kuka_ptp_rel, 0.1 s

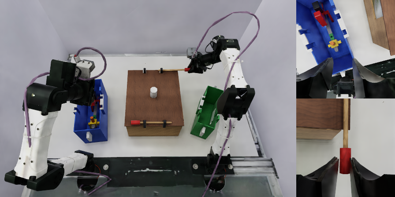R joints -1 123 128 -82 -51 -92, 452 -208 217, 16 77 -61, 97 0 26, 18. L joints -15 67 100 -84 1 0, 211 249 330, 61 -17 -78, -26 -96 0, 35. Camera -162 15 944, 51 -1 -86, -1 -100 0

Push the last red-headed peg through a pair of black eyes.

R: PTP_REL {A1 0.30, A2 0.10, A3 0.18, A4 0.07, A5 0.07, A6 0.46}
R: GRIP(0.0)
L: GRIP(35.6)
